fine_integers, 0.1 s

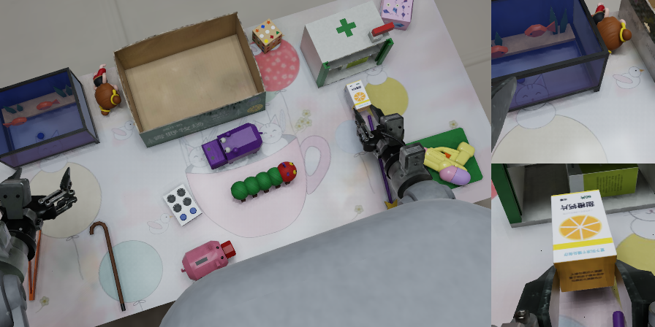R 395 -343 42, 87 1 -50, 1 -100 0, 36. L 418 322 232, 77 -24 -59, -29 -96 1, 88. Camera 99 33 1221, 21 -7 -97, -31 -95 0
39544,-34295,4250,-27205,-137,-15679,3589,41812,32173,23210,26494,-3812,13510,8820

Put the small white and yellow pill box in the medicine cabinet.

40191,-33280,4034,-27051,-583,-15586,0,41812,32173,23210,26494,-3812,13510,8820
